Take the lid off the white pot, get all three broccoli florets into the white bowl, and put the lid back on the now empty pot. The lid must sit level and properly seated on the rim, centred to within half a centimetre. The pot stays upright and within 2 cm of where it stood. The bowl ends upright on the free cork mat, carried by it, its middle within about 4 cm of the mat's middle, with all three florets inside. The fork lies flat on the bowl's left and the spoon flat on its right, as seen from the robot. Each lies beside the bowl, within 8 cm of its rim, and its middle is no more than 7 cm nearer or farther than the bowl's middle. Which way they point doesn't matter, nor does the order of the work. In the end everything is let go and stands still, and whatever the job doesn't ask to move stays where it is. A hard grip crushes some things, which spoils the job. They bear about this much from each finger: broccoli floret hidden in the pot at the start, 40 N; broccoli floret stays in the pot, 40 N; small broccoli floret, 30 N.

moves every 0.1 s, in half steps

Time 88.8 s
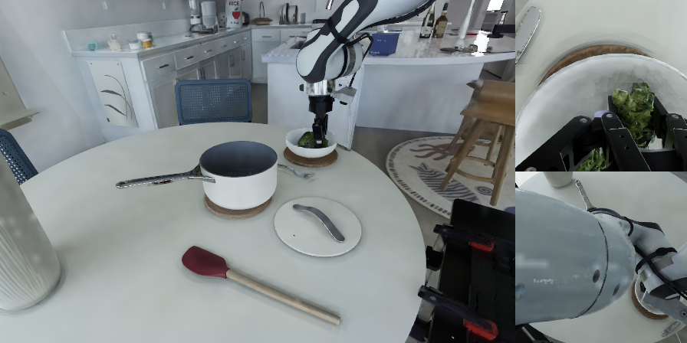C531 R552605456508599490464493407033e595479372

R483514506505500504490
R483504506
R485502505
R485502505
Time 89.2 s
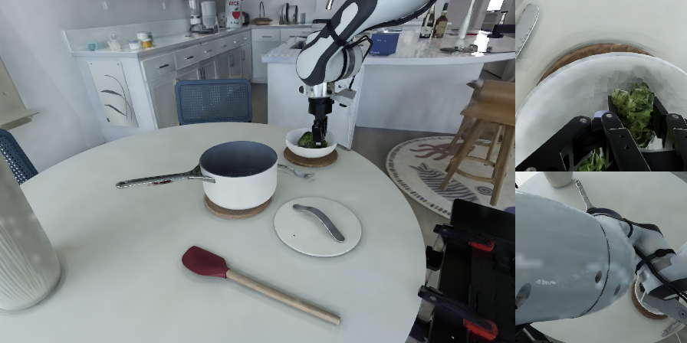C531 R552606457508599490464494407033e595480372

R485502505
R488500504
R493500502
hold
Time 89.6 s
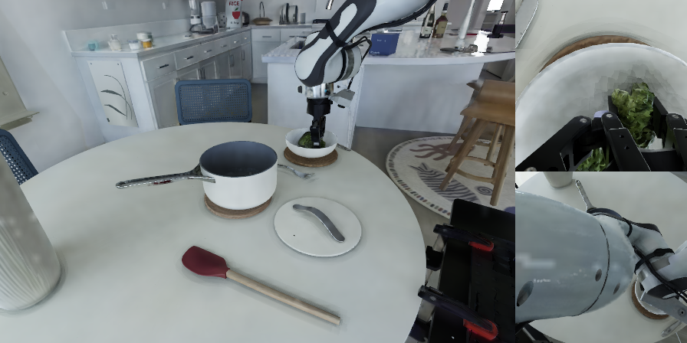C531 R550607457506599492464494407033e594480372

hold
hold
hold
hold
R503500499500500500516
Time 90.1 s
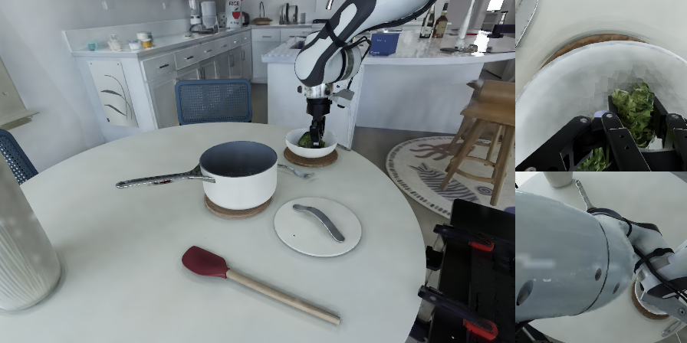C531 R550607457506599492464495407033e594480372

R503500499500500500516
R503500499500500500516
R503500499500500500509
hold
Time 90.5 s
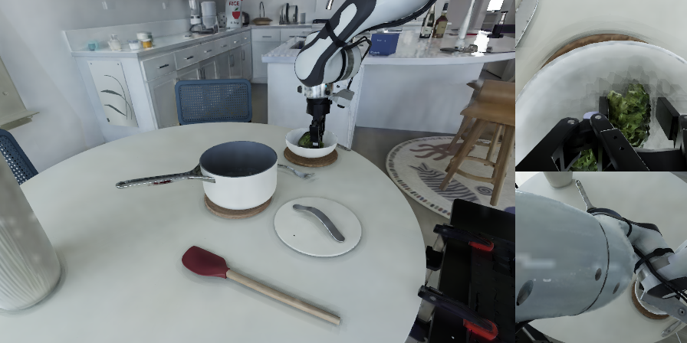C531 R550607457506599492464495407049e594480372

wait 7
R500484500
R500470500
R501438498500502500500
R499408497
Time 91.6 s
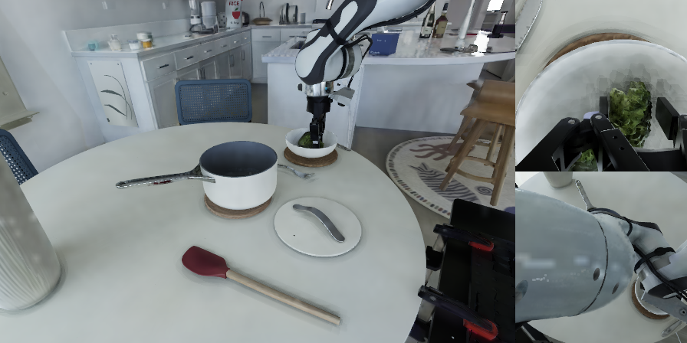C531 R550604458506600493464495407049e595479371

R482388476498516499500
R463380451498528499500
R433392420499548497500
R412410396499562497500
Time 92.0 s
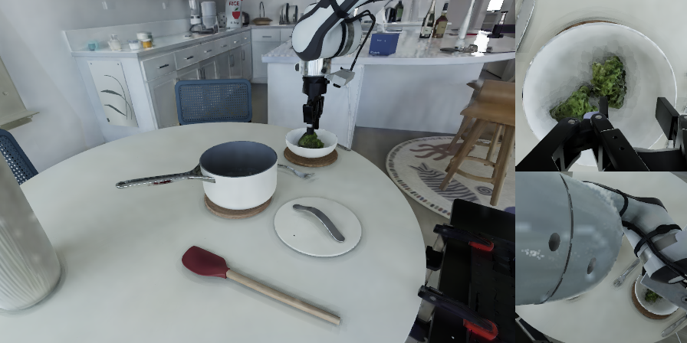C531 R544590456503600493455496411049e596472366

R403428382499574497500
R403440380501580498500
R410444385501586496500
R412444390503588497500
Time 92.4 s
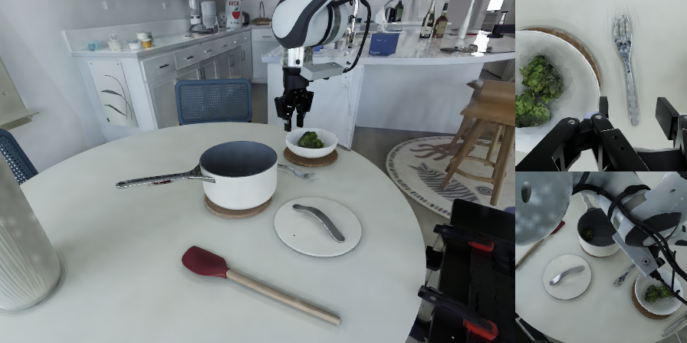C531 R525581438500600494423496436049e592466355

R412444396503590497500
R409444397505590498500
R407444399506590496500
R405446398506588496500
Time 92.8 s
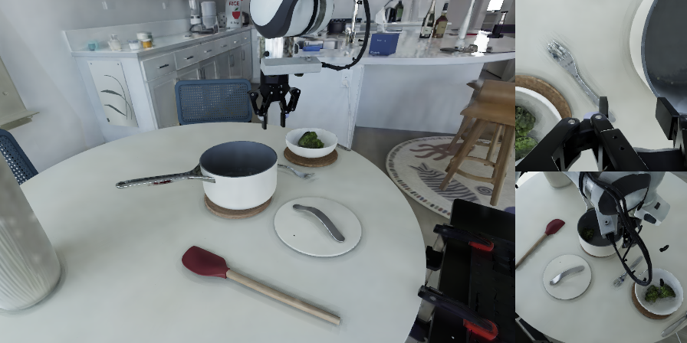C531 R509573423498600497403498474049e589462347

R406446400504582495500
R409446404504576495500
R420450419503564493500
R430452432501552492500
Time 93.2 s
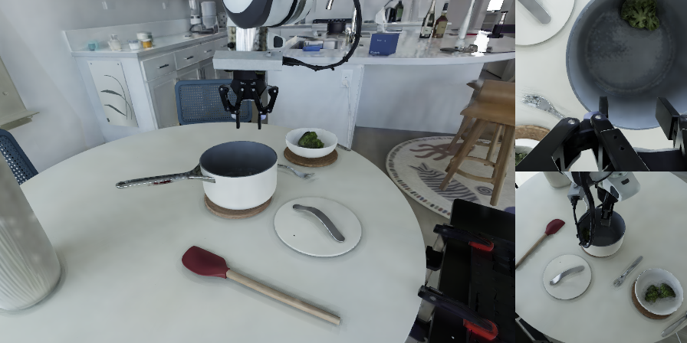C531 R494567408497600499400497509049e586461339

R449462454501538492500
R466470472502528490500
R484482492502518490500
R495490502502512490500
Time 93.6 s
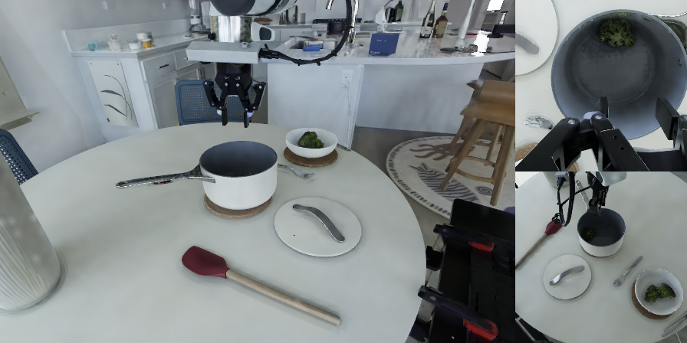C531 R488563401497600499402497521049e584461337

R501496509502506490500
R503498510504506491500
R501498509504504491500
R500498506503504493500
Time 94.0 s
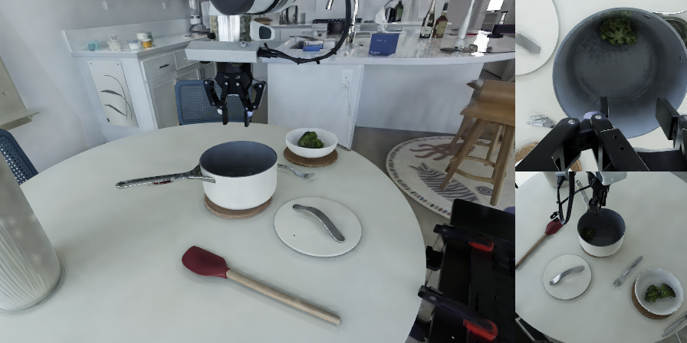C531 R488563402498600499403498522049e584461337

R498498506502504494500
R497500503
R499500504
hold
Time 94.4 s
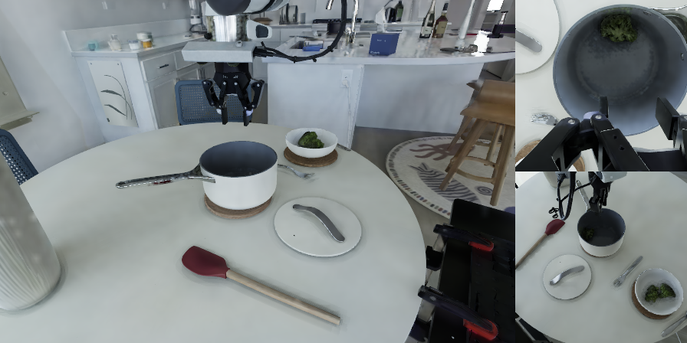C531 R488562403500600500403500524049e583462337

hold
hold
hold
hold
R500512494494500500531
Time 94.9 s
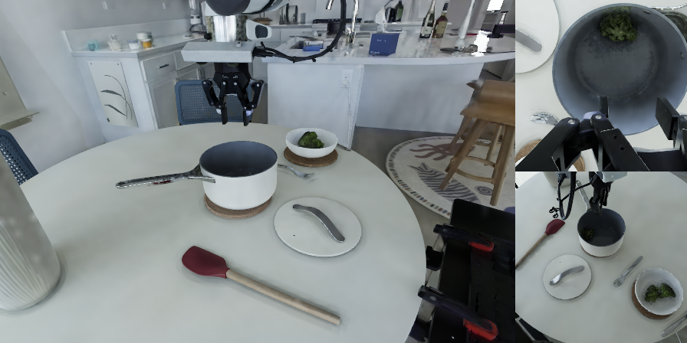C531 R488563403500600500403500524049e583462337

R500524489488500502531
R495552479474500507528
R491574473459500512519
R488588470447500515511
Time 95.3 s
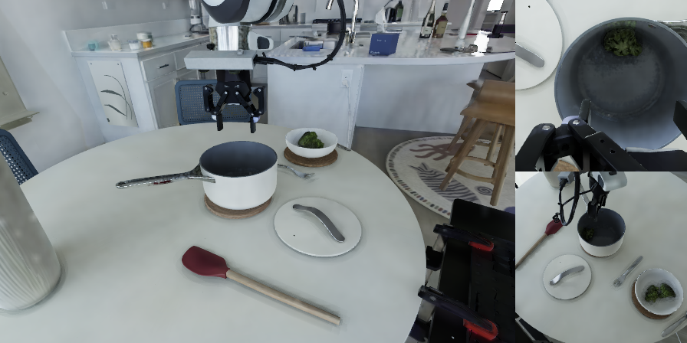C531 R488569399499599488403502525079e581465340

R485592473439500519500
R481592471437502522500
R477592471437502524500
R473596470446500522500
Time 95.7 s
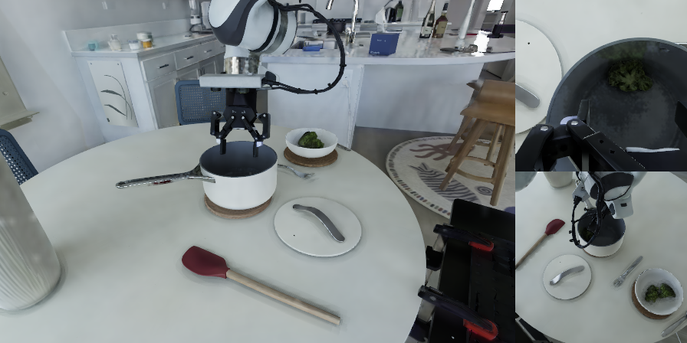C531 R489584395492591460404503527080e578474350

R470600467456500519500
R468606466471500514500
R467608463482500512500
R469594469492498510500
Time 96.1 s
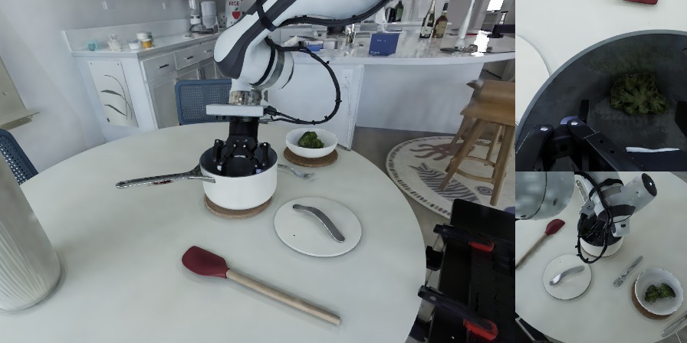C531 R488600389489584447404505526080e575484357

R471580476496500509500
R473556487498502510500
R477540493500502511500
R483526495501502509500
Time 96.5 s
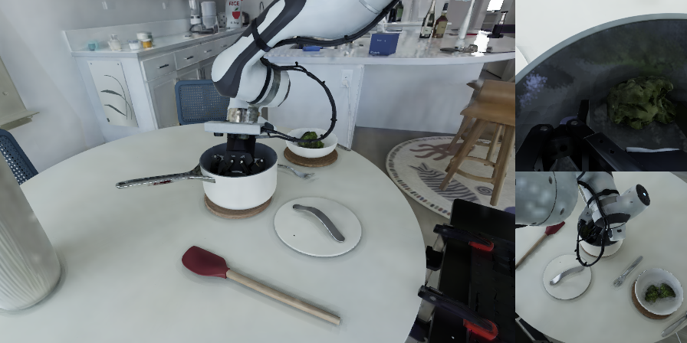C531 R485608387488583446404504526080e573489358

R487522495500500506500
R491518496500500506500
R491516496500500506500
R491514496500500506500
